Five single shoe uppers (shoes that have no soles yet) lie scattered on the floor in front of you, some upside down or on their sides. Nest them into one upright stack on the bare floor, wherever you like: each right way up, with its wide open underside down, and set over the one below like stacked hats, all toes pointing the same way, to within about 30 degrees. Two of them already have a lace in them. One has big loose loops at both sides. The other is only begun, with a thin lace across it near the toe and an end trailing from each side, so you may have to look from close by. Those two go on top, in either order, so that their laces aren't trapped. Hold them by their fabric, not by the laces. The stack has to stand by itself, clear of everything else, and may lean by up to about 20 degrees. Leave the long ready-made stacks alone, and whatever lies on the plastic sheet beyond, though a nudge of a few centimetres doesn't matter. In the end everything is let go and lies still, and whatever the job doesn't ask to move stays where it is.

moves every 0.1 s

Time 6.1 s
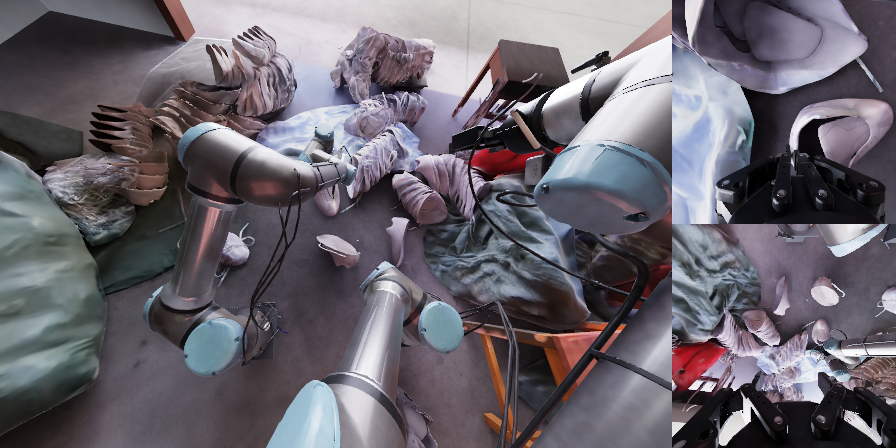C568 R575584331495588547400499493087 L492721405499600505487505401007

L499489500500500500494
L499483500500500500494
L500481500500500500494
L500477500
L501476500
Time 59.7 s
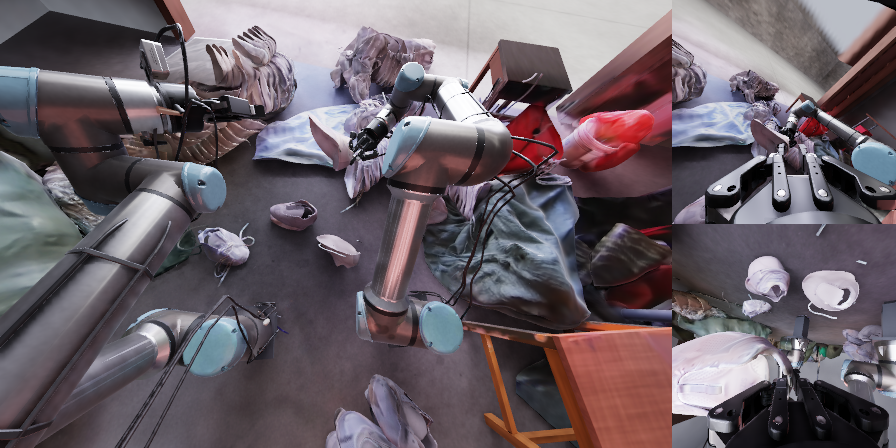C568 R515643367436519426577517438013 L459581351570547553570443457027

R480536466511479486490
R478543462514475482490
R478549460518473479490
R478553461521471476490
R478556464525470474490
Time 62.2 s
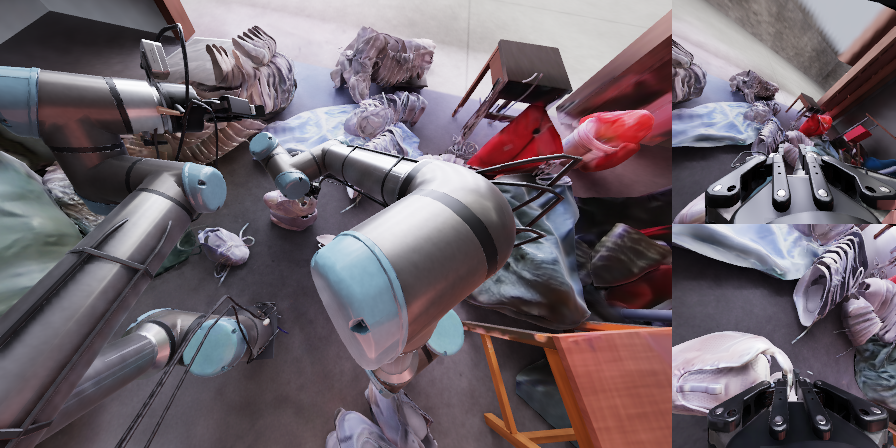C568 R484676349537593503593463493012 L459581351570547553570443457027

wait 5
R501506500
R501512499500501499490
R501516499
R502521499499502498490
R502524499
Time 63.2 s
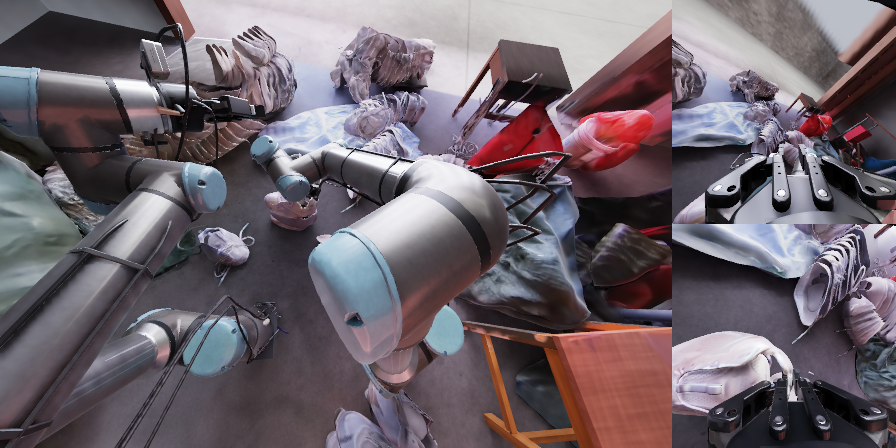C568 R484678348538593503592463492012 L459581351570547553570443457027

R502523499
R502524498499501498490
R502525498
R502524498499501497490
R501525499500501496490
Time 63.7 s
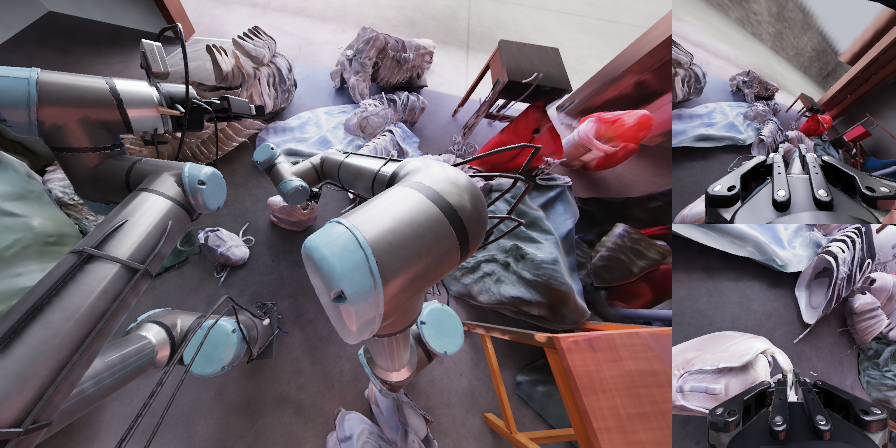C568 R484685348539592502592461491012 L459581351570547553570443457027

R500525499500501495490
R499523500500500494490
R497523501500500494490
R496523501500500493490
R496522500500500493490
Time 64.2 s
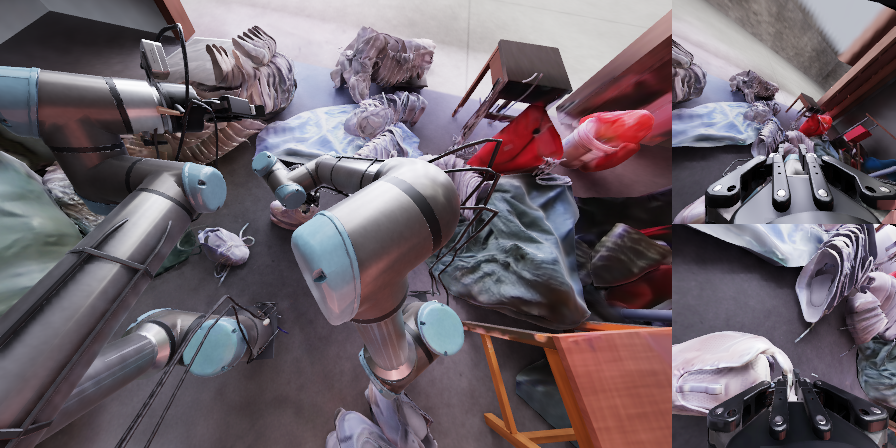C568 R484693348545589502589455491012 L459581351570547553570443457027

R494522501501499493490
R493522501501499493490
R491522501501499493490
R493517501501499495490
R495512501501500497514
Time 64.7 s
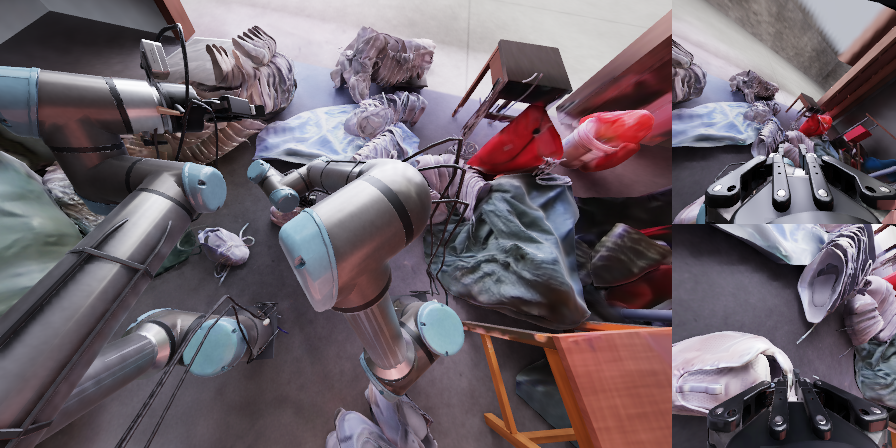C568 R482698348551586503586450492012 L459581351570547553570443457027

R497507500500500498511
R498504500500500505513
R499503500500499511513
R499503500501499517512
R500502500501499521500
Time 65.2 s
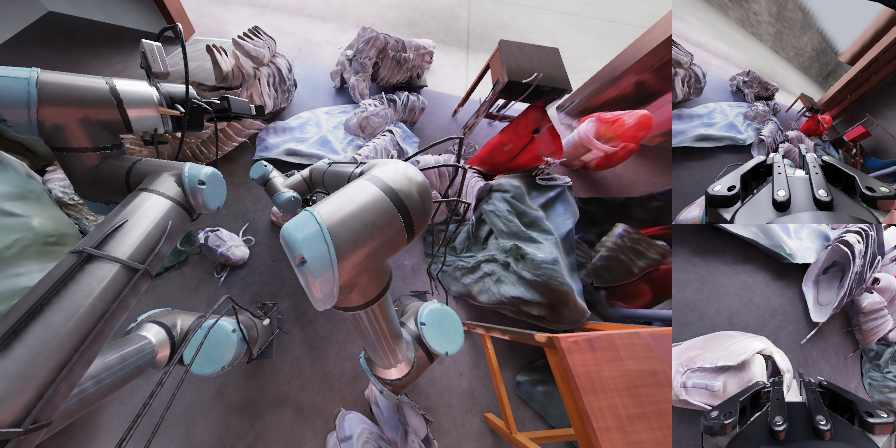C568 R481700348545589504589455492024 L459581351570547553570443457027

R500501501501498523500
R500500501501498524500
R499494501501499519500
R498489500501499513500
R497484500501500507500
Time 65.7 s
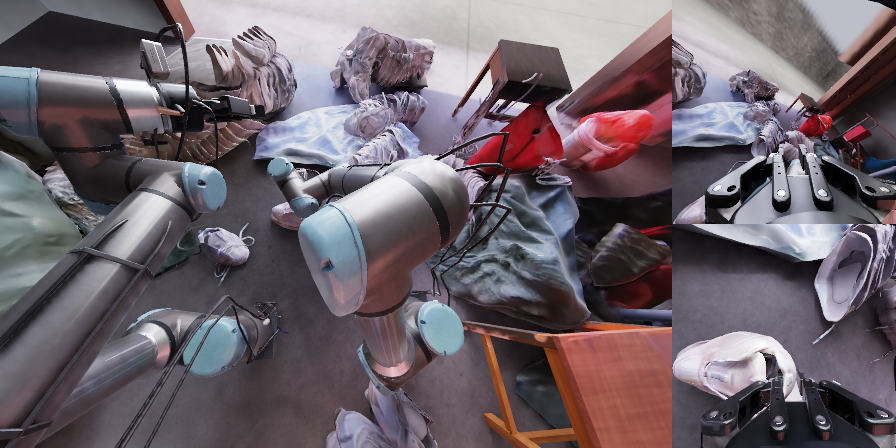C568 R481700348526596505596474493025 L459581351570547553570443457027

R496481499500500504500
R495479499
R495479499
R495478499
R494478500
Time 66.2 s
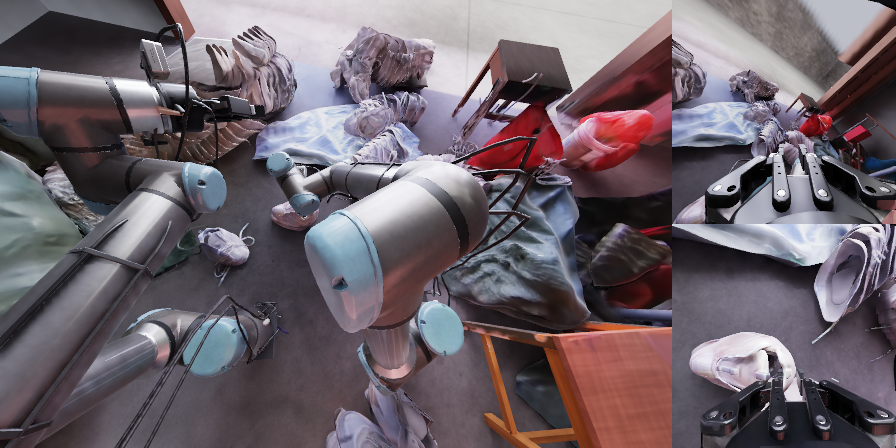C568 R480693348523597505597477493025 L459581351570547553570443457027

R495483500
R497488500
R498493500
R499496500
R499498501
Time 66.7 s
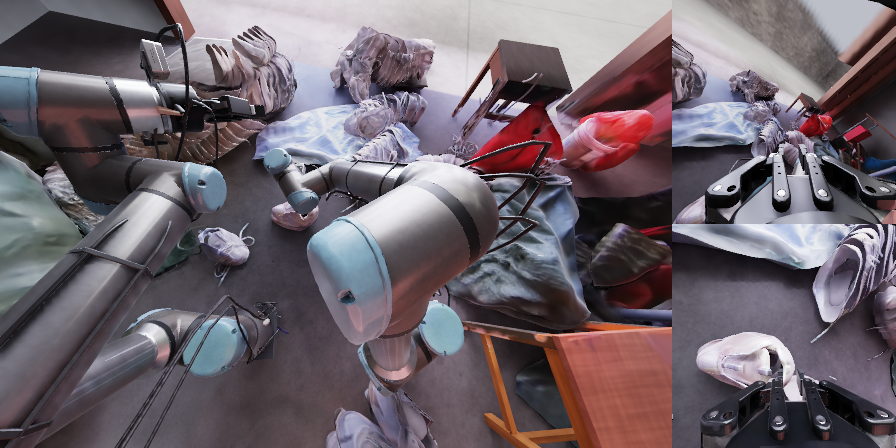C568 R479690347523597505597477493025 L459581351570547553570443457027

hold
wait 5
R491501502501500501500
R465504507504502503500
R424509513508504508500
R377515514511506513500
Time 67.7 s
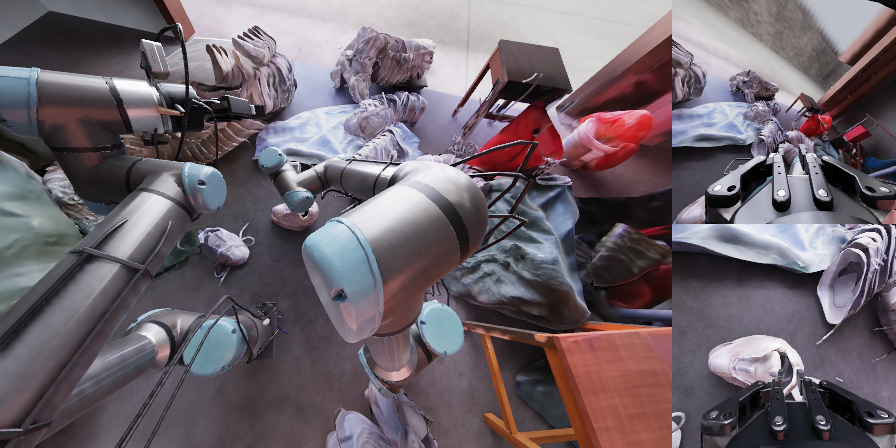C568 R471690349520598508598480491025 L459581351570547553570443457027

R391513511510505512500
R357518503511507517500
R390515499507505513500
R356520486508507518500
R388516486506505514500
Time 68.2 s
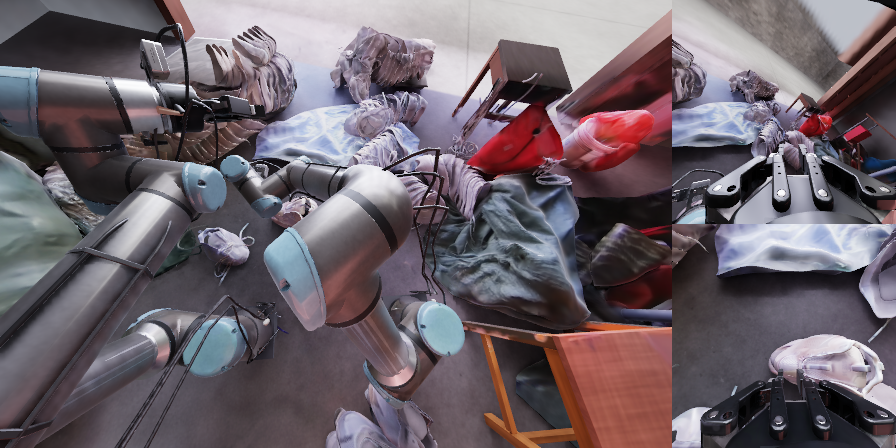C568 R433694351506598517599497483025 L459581351570547553570443457027

R354521468506506519500
R388517472504505515500
R360522452503506519500
R393518459502504515500
R374522440501505518500
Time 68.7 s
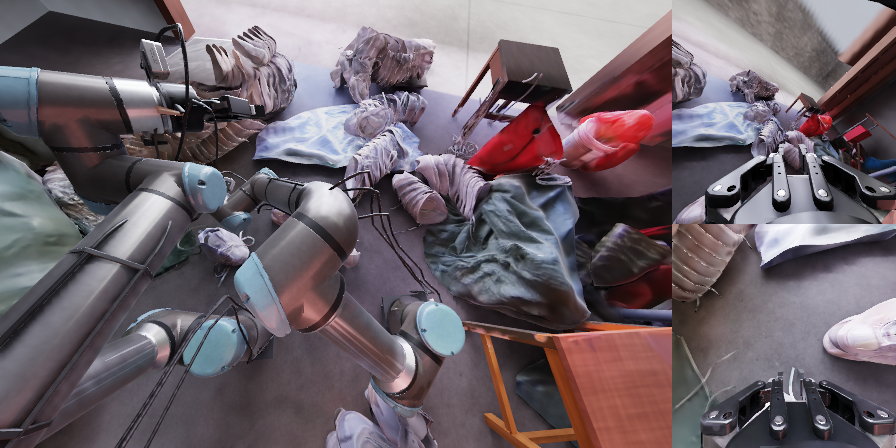C568 R395699342490597522596515478025 L459581351570547553570443457027

R406518452500503514500
R395520438499504516500
R400520433498503516500
R414518438498503514500
R439514453498502510500
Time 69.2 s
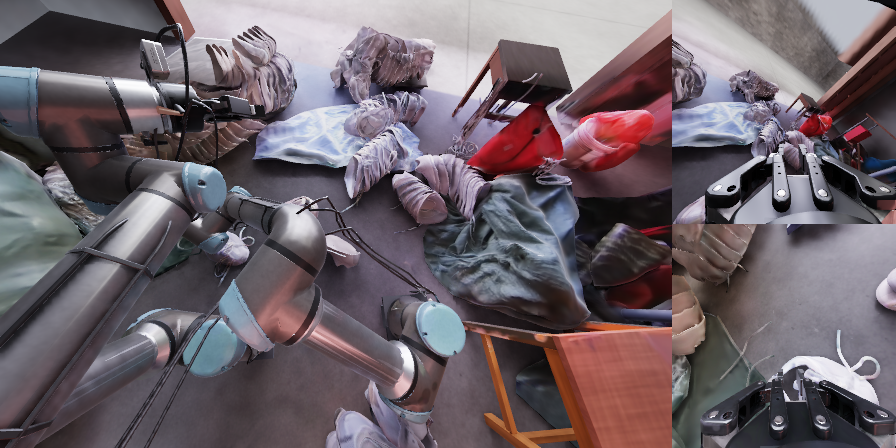C568 R364705325475594522592530474025 L459581351570547553570443457027

R463510470499501506500
R481506483499501503500
R491504492
R496503496
R499503498
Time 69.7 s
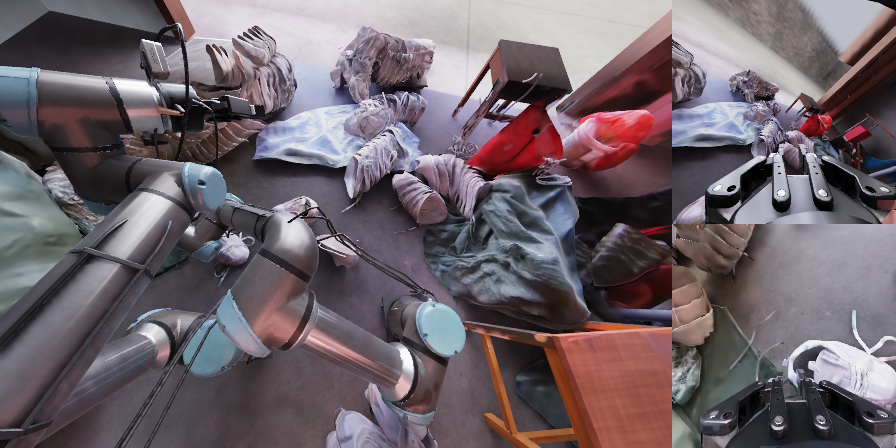C568 R357706319471593522590534473025 L459581351570547553570443457027

R500503499
R501502499
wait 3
R500506502
R498511503
R497516504
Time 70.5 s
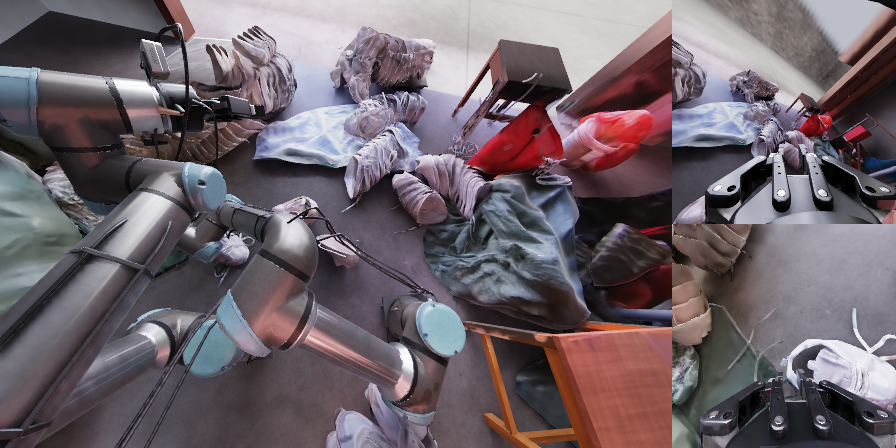C568 R357707319472593522590534473025 L459581351570547553570443457027

R495519506500500499500
R494520506
R494520507
R494521507
R494520507
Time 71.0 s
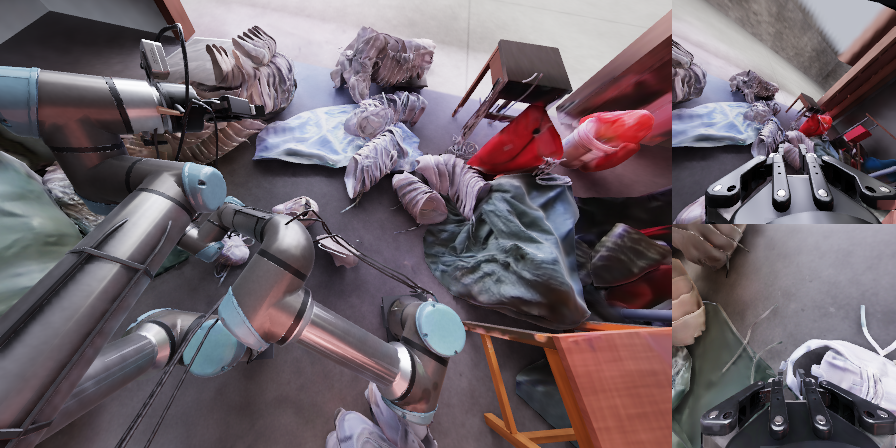C568 R355714320472594521590533473025 L459581351570547553570443457027

R495516506
R496511505500500500495
R497508504
R498504503500500500475
R499503502500500500475
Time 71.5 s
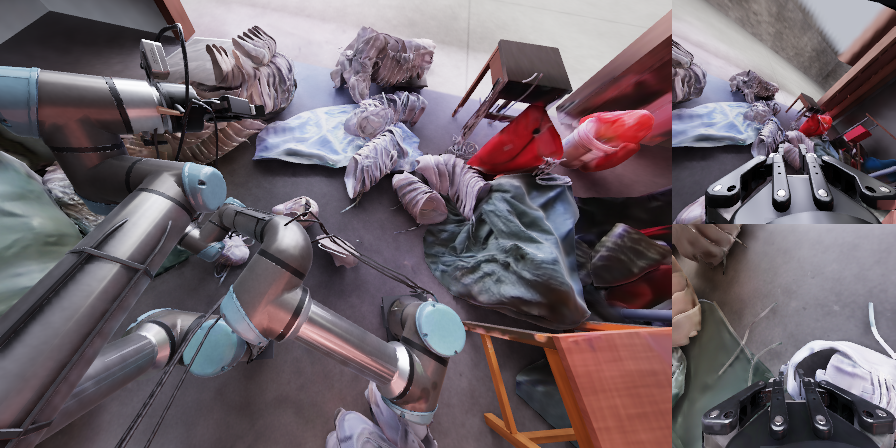C568 R354717321472594521590533473023 L459581351570547553570443457027

R500501502500500500477
R500501502500500500480
R500500502500500500488
R500500502500500500491
R500494502500500500492
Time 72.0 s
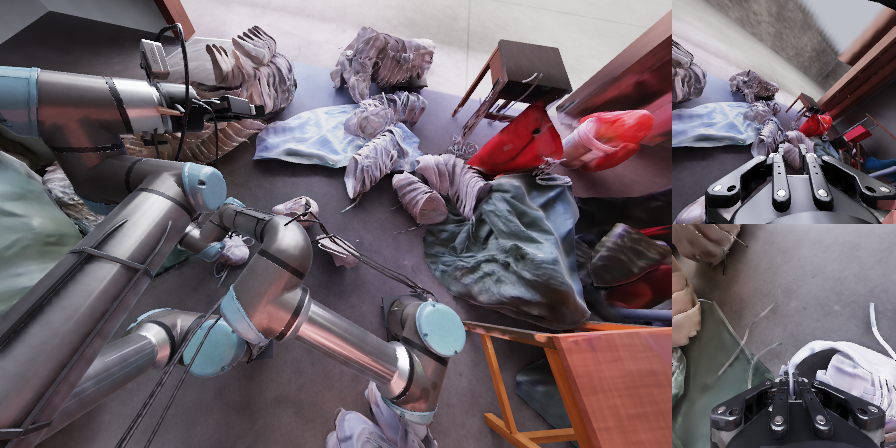C568 R354718321472594521590533473007 L459581351570547553570443457027

R500488501500500500493
R500483501500500500493
R500480500
R499476500
R500475500
R500474500
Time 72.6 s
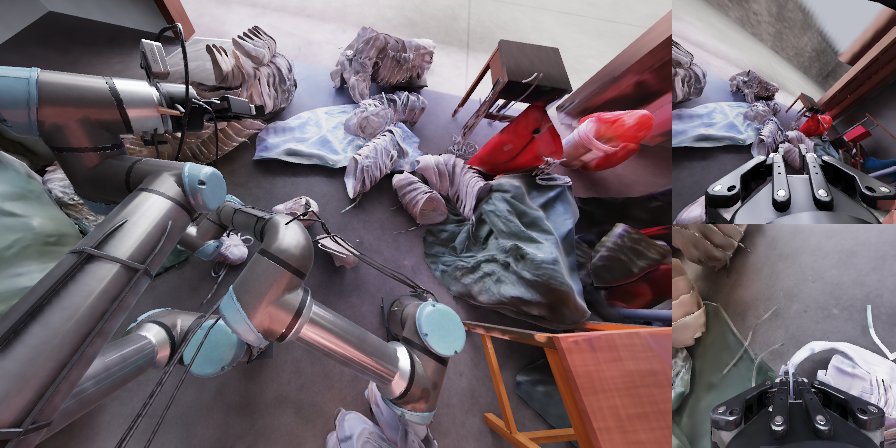C568 R354714321473594521590533473007 L459581351570547553570443457027

R500476500
R500482500
R500487500
R500491499
R499494499
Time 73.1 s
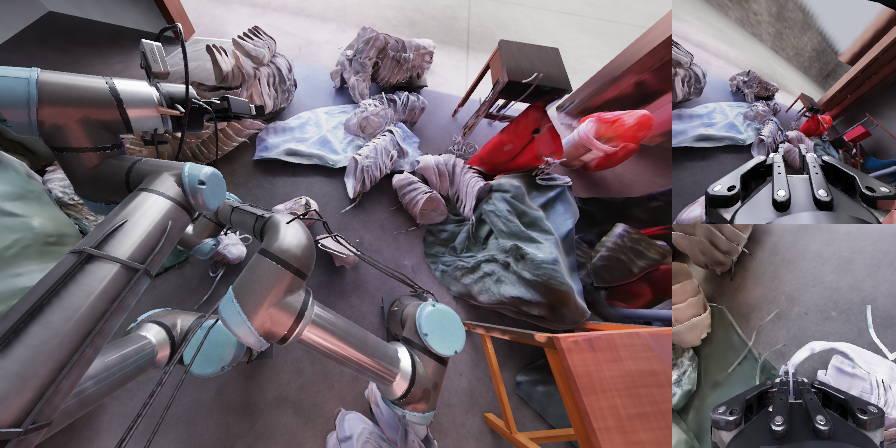C568 R354709321472594521590533473006 L459581351570547553570443457027

R499495499
R499497499
hold
hold
hold
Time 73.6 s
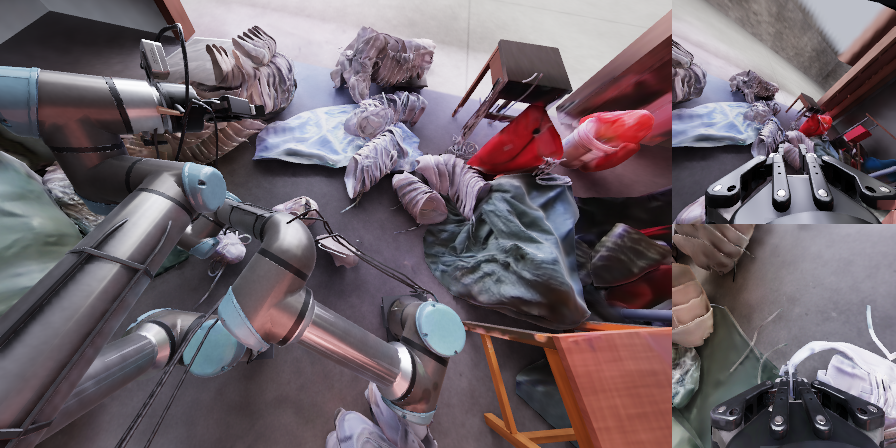C568 R354707321472594521590533473006 L459581351570547553570443457027

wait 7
R502501502
R505500505499503499494
R510499509498507499494
R517497515496512498494
R524494521495517498494
R531488526494522498494
R539485531493526498494
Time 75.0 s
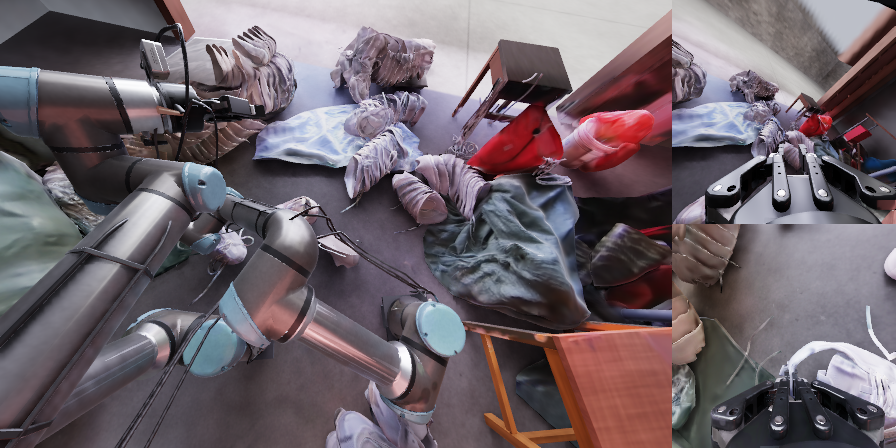C568 R359707326477595521586530460006 L459581351570547553570443457027

R546483535492531497494
R554481538491535497494
R560480541490540496494
R567478542490543495494
R573476542490547495494
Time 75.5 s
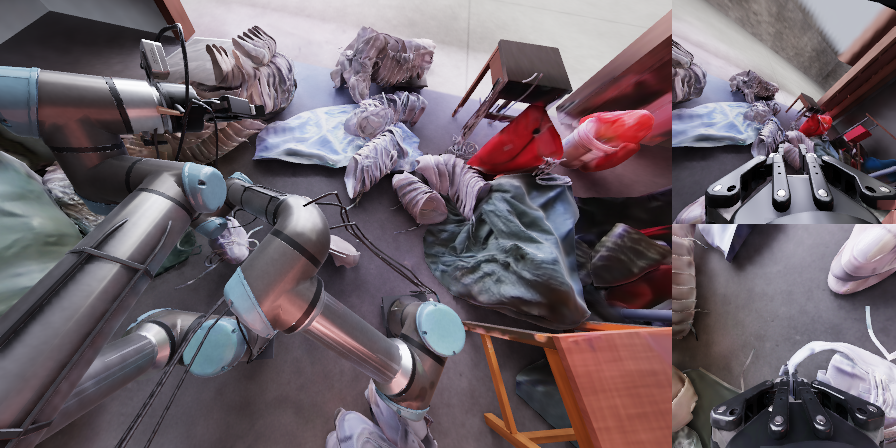C568 R375702337488598518566522428006 L459581351570547553570443457027

R579474541491549494494
R584473539492552494494
R588471537492554493494
R592470534493555492494
R594469530494556491494
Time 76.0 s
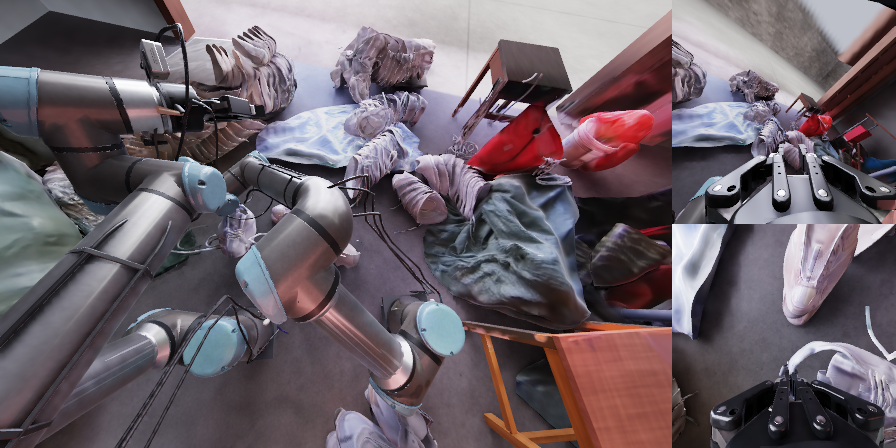C568 R401695349503599512520511403006 L459581351570547553570443457027

R597468526495557490494
R598467522496557490494
R598466517497557489494
R597466513498556488494
R596466508499555488494
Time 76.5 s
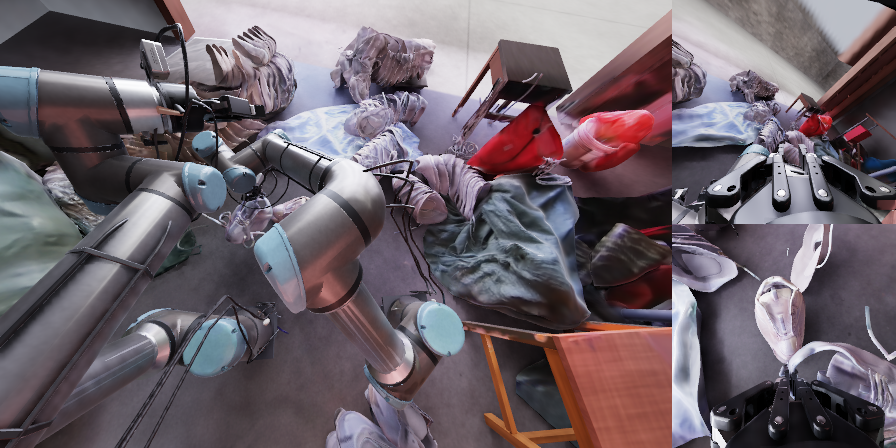C568 R430686355518598501463508407006 L459581351570547553570443457027

R593466504500553487494
R590466500501551487494
R586467497502549486494
R582468494502546486494
R576470492502543486494
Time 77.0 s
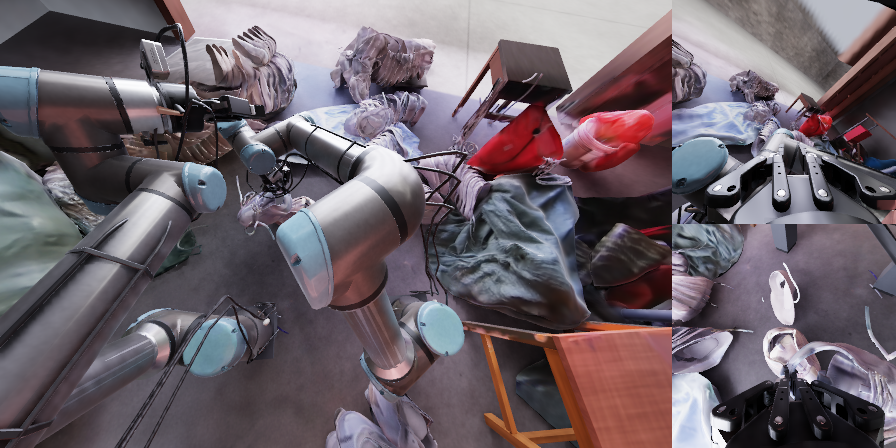C568 R456676355529595489423516439006 L459581351570547553570443457027

R570472490502539487494
R564474489503536488494
R557476489503532489494
R549479489502528490494
R541482490502523491494
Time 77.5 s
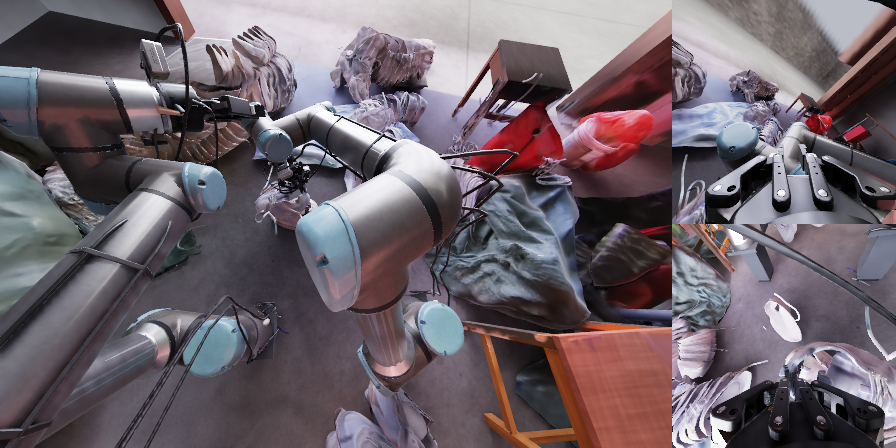C568 R475669352535591480409528470006 L459581351570547553570443457027

R532485492501518493494
R523489494501513495494
R515492496501508496494
R509495497501505498494
R505496498
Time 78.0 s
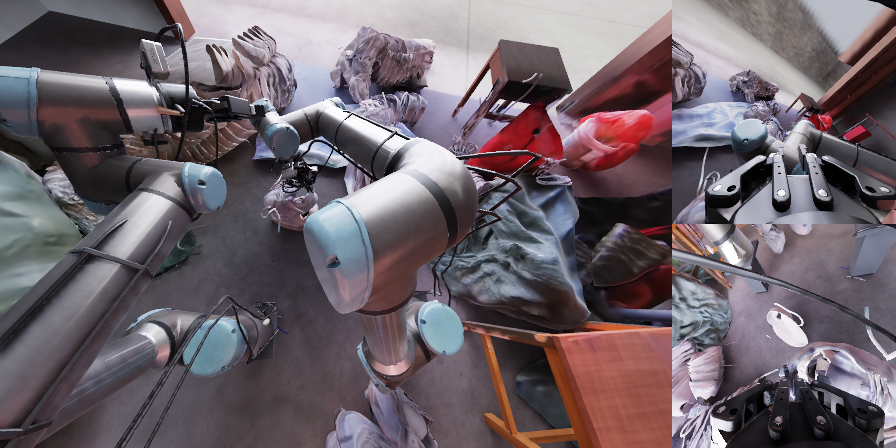C568 R481667350537590476407533483006 L459581351570547553570443457027

R503497499
R502498499
R501498500
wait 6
R500506500
R501512501500499500494
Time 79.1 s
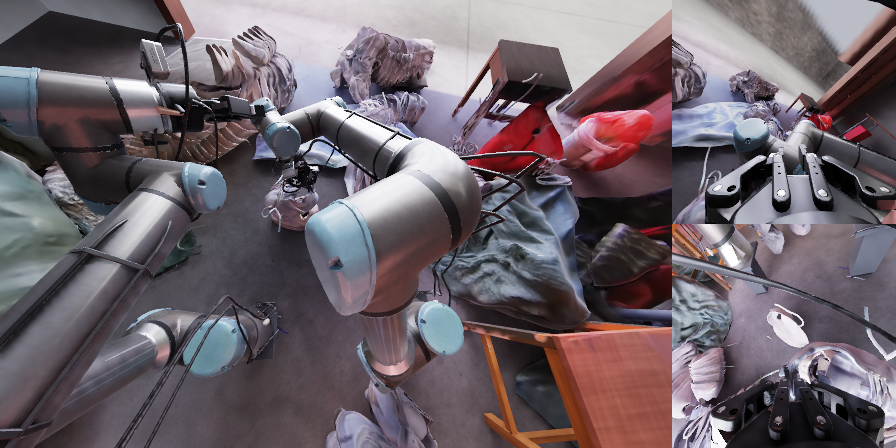C568 R482666350537590476407534484006 L459581351570547553570443457027

R501515501
R502520501
R503523501500498501494
R503522501
R503523501
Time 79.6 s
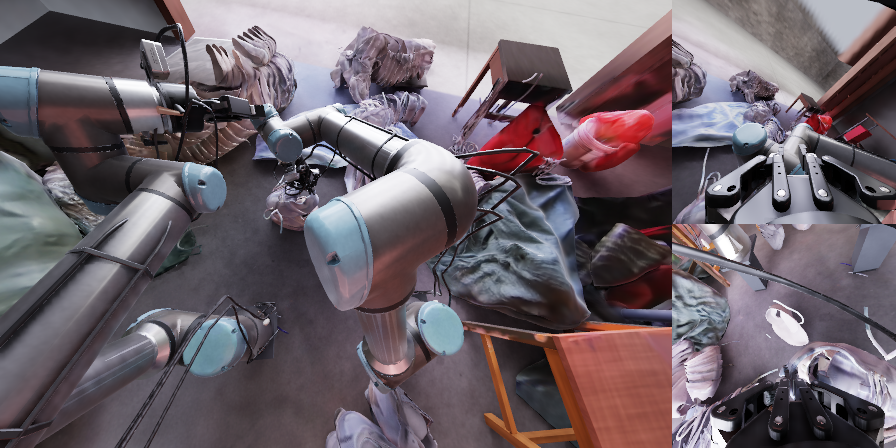C568 R482671351536590477407533483006 L459581351570547553570443457027

R503524501
R502522501
R502523501
R501524500
R501523500
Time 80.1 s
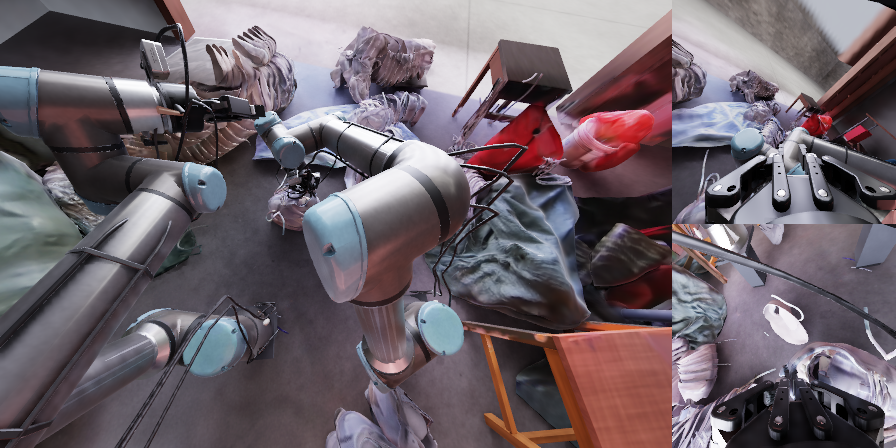C568 R483677351536590477407533482006 L459581351570547553570443457027

R501524500
R501525500
R501524500
R501524499
R500524499
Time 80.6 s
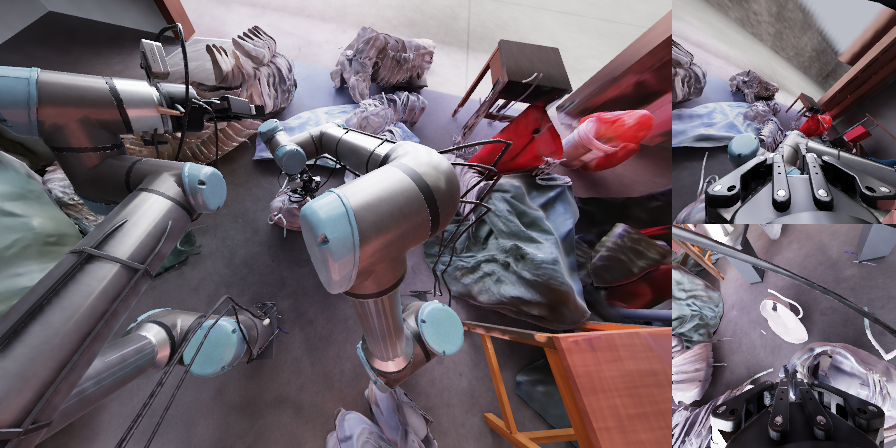C568 R483683351536590477407533482006 L459581351570547553570443457027

R500524499
R500524499
R500519499500499500516
R500514499500499500516
R500509500500499500516
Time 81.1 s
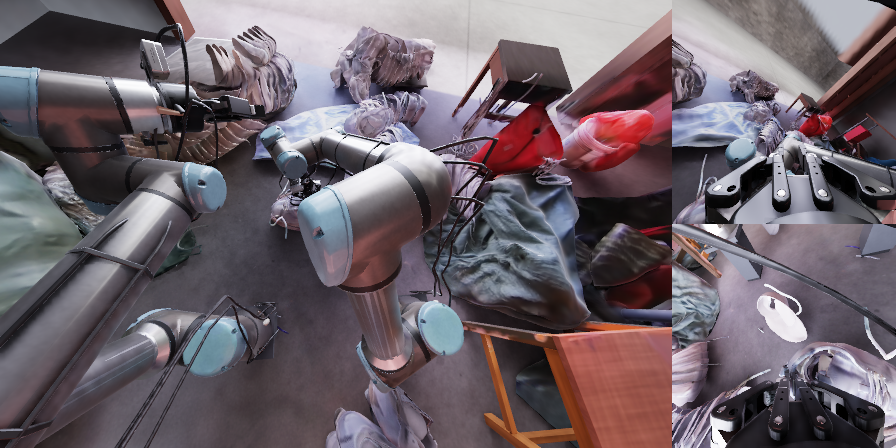C568 R483689351536590477407533482008 L459581351570547553570443457027

R500505500500499500516
R498498501500500500512
R496492502
R494486503
R492481505
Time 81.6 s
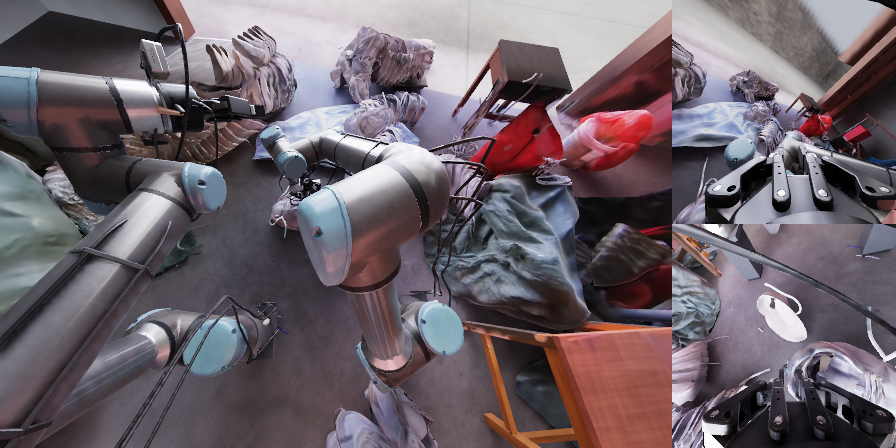C568 R482688351536590477407533482022 L459581351570547553570443457027

R491479505500500500514
R490477505500500500514
R490477505500500500514
R490477505500500500514
R493476504500500500507
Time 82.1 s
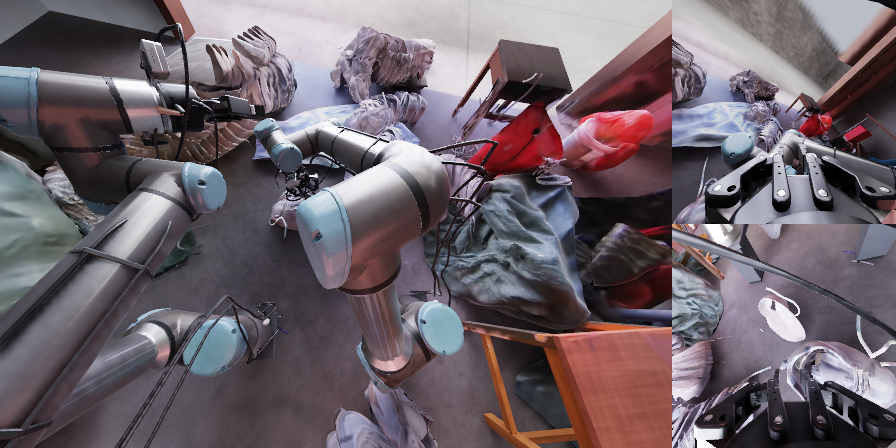C568 R480683353537590477407533481036 L459581351570547553570443457027

R495474503
R497473502
R498473502
R498472501
R498473501
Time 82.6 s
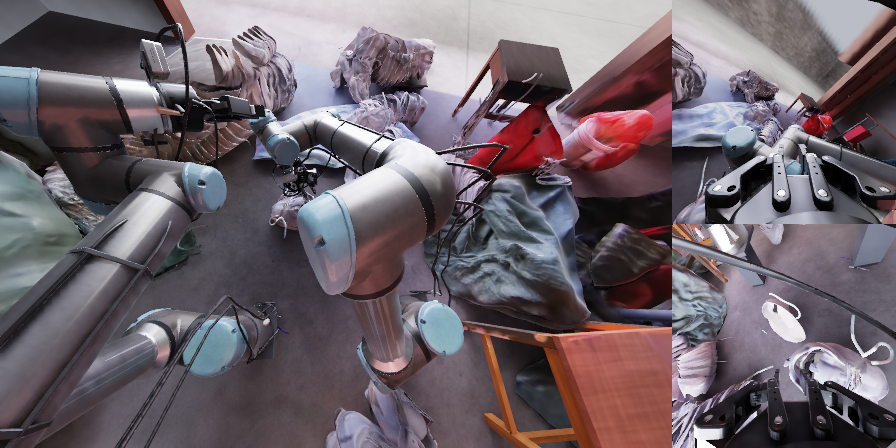C568 R479676353537590477407533481036 L459581351570547553570443457027

R499478501
R499484501
R499490501
R499493501
R499495501
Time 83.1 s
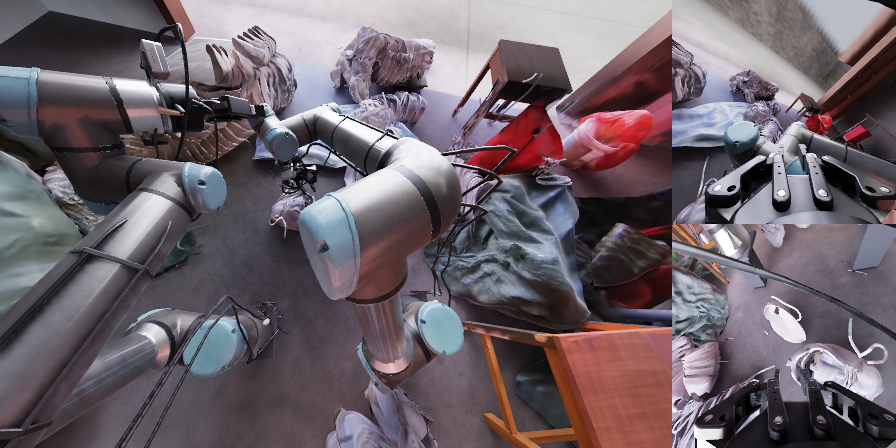C568 R479672353537590477407533481036 L459581351570547553570443457027

R499496500
R499497500
hold
hold
hold
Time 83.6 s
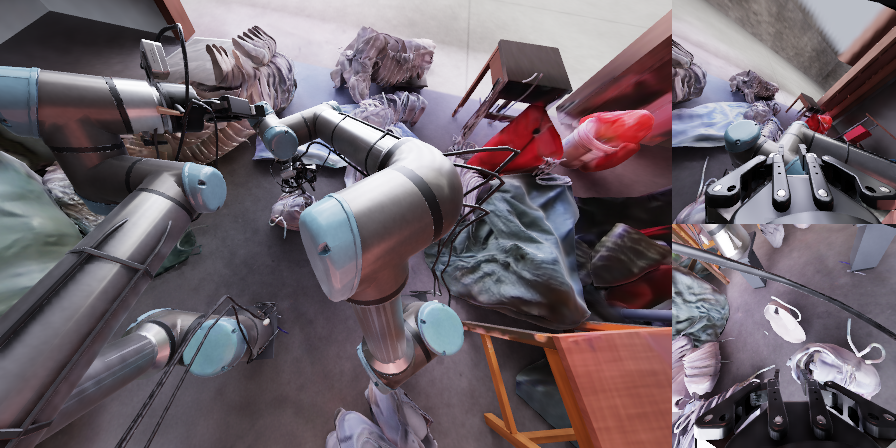C568 R479671353536590477407533482036 L459581351570547553570443457027

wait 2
R511510498498503500500
R540531490492512498500
R579559473483524497500
R615583448474538496500
R600572452477534496500
R611576427471542496500
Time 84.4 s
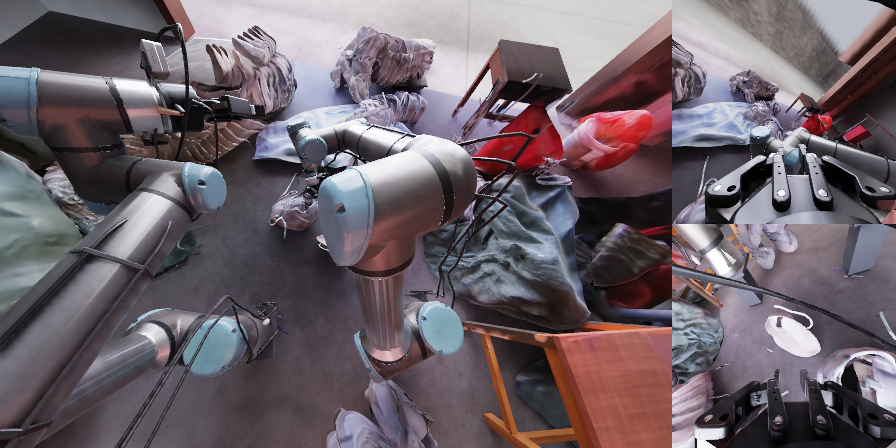C568 R501687345530584454406534500036 L459581351570547553570443457027

R579554440478532497500
R584555418473539498500
R577549403471543498500
R559537419476535499500
R548529416476534499500
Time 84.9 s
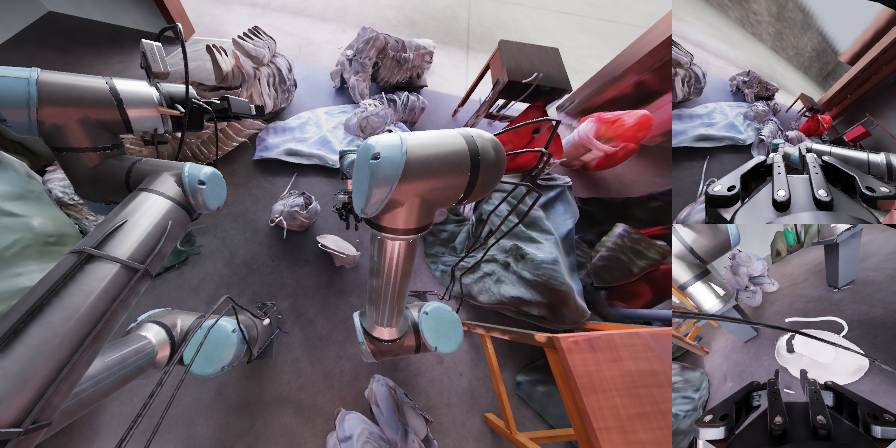C568 R525703322507567426412539527036 L459581351570547553570443457027

R532518432481527500500
R521511451486519500500
R512507468491512500500
R506504482495507500500
R503502490497503500500
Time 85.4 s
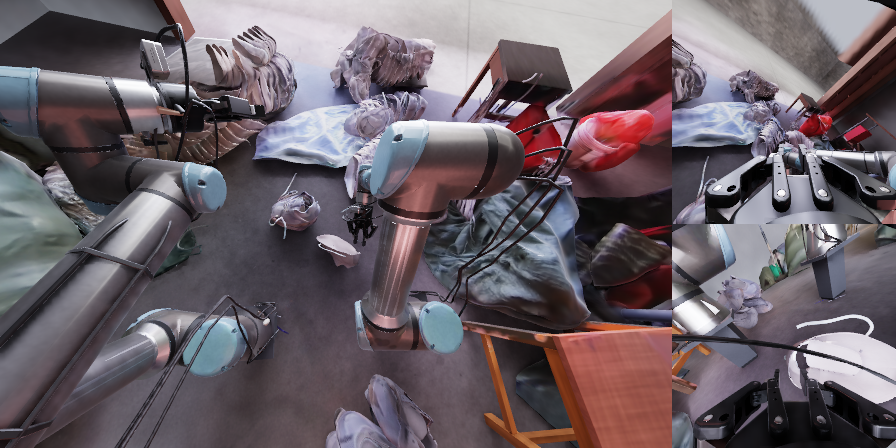C568 R532706308493556418418544537036 L459581351570547553570443457027

R502502495
R501501497
R501501498
hold
hold
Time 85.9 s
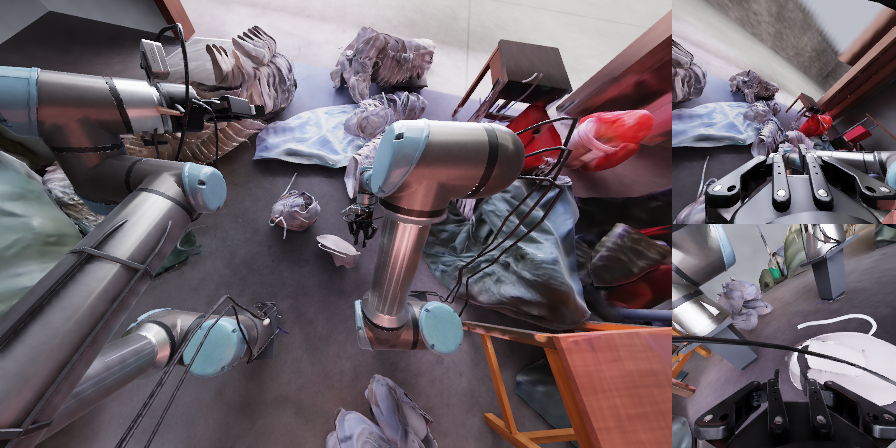C568 R532707307492555417418544537036 L459581351570547553570443457027

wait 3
R499503497
R499505493
R498508489
R498510486
R498511485
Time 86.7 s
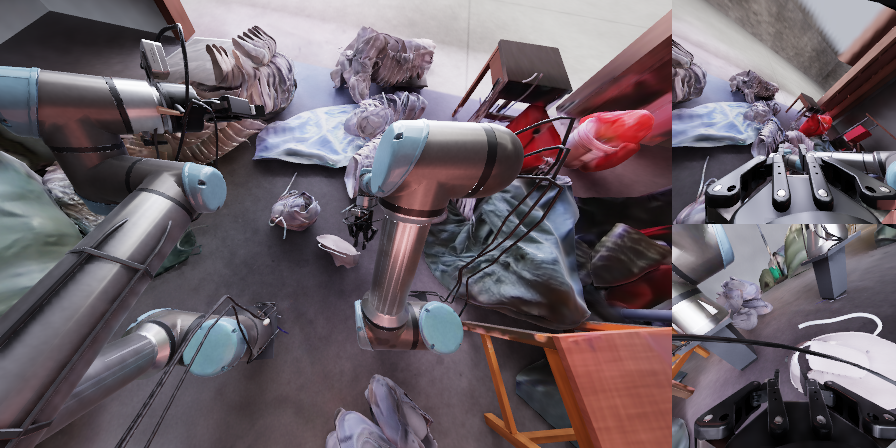C568 R532708305492555417418544537036 L459581351570547553570443457027

R498511484
R498512484
R498512484501500500500
R498512483
R498512483
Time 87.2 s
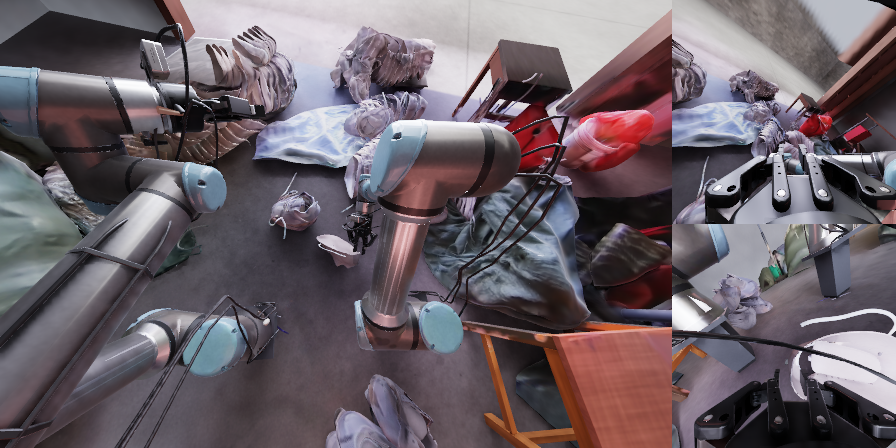C568 R531712300492556417418544537036 L459581351570547553570443457027

R498512482
R497512482
R498510486
R498507489500500500494
R499505493500500500494
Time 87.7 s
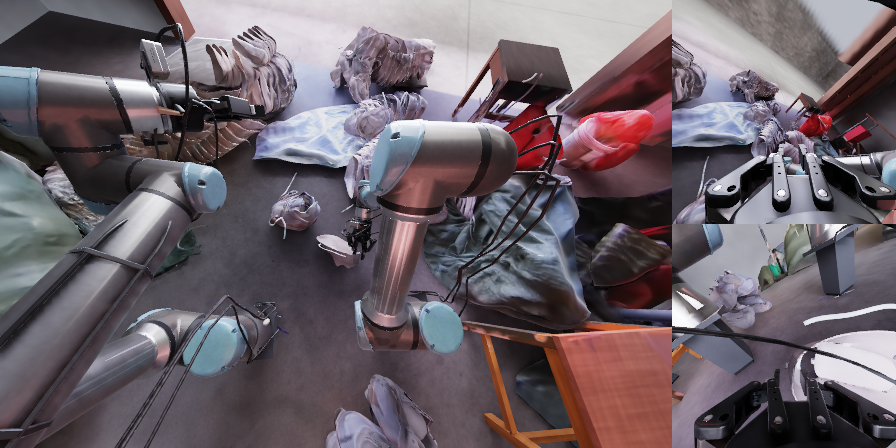C568 R531715295492556417418544537036 L459581351570547553570443457027

R499503495500500500464
R499502497500500500464
R499502498500500500467
R499501499500500500470
R499501499500500500478
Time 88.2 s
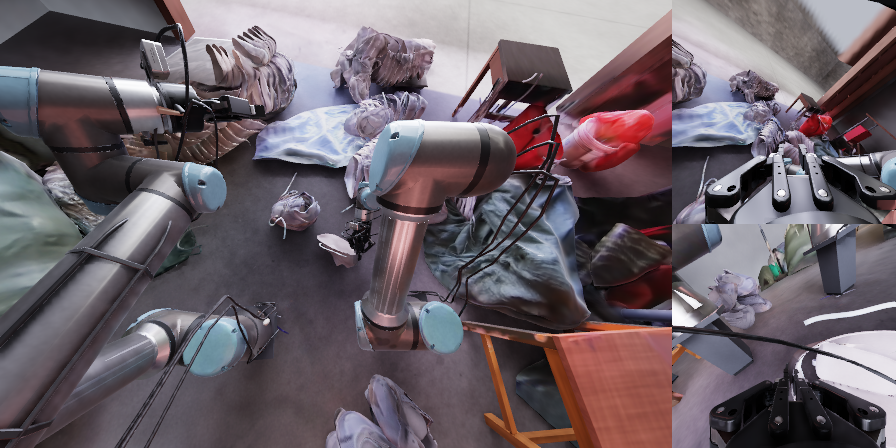C568 R531715294492556417418544537008 L459581351570547553570443457027

R499501500500500500492
R499495500500500500493
R500488500500500500493
R500482500500500500493
R500481501
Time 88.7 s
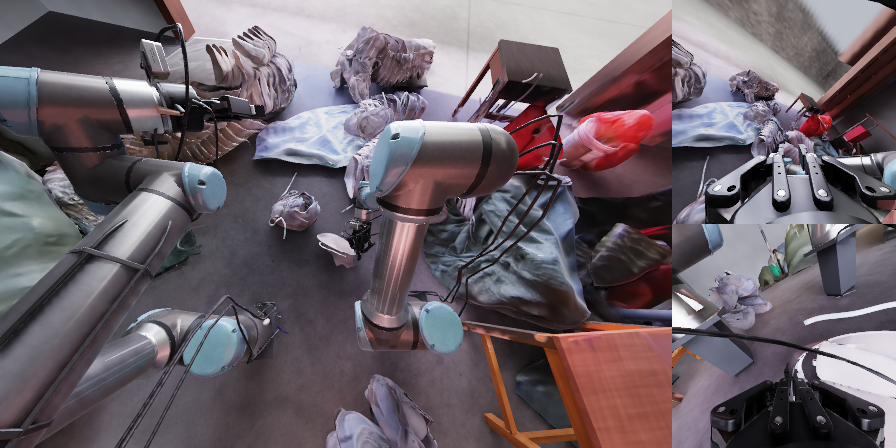C568 R531714294492555417418544537006 L459581351570547553570443457027

R500479501
R500478501
R500476501
R500479501
R501484501
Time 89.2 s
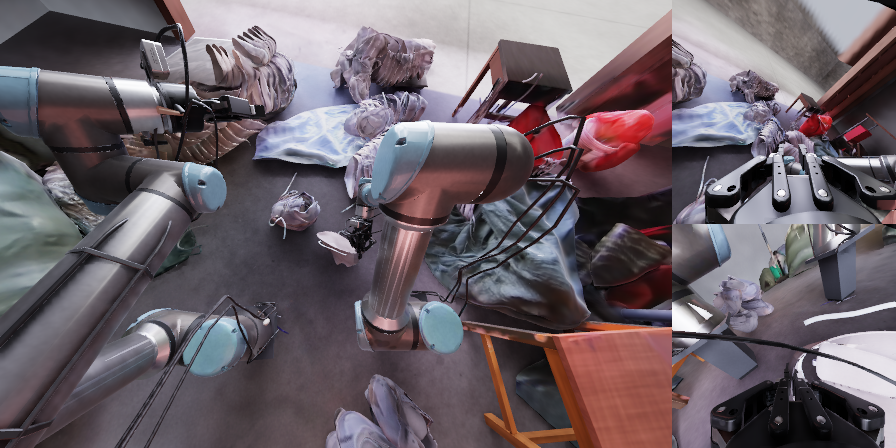C568 R530707294492555417418544537006 L459581351570547553570443457027

R501490501
R501494501
R501496501
R501497501
R500498501
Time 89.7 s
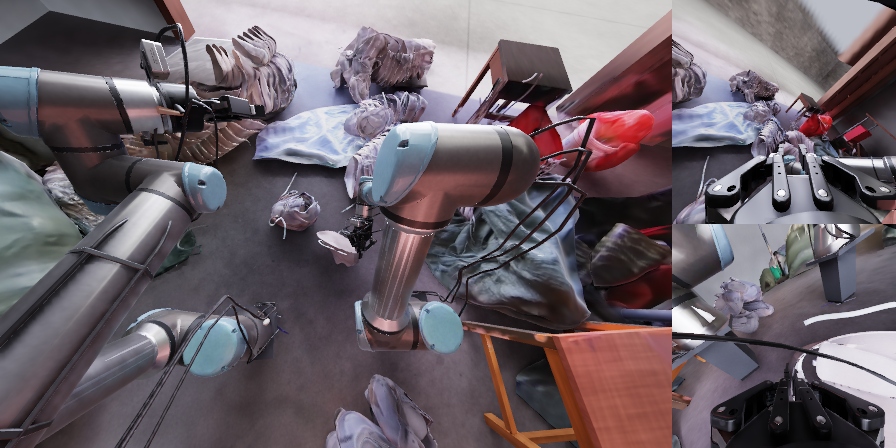C568 R530706294492555417418544537006 L459581351570547553570443457027

hold
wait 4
R501499499500500501494
R501494495497500504494
R501487489492500509494
R501477482487501516494
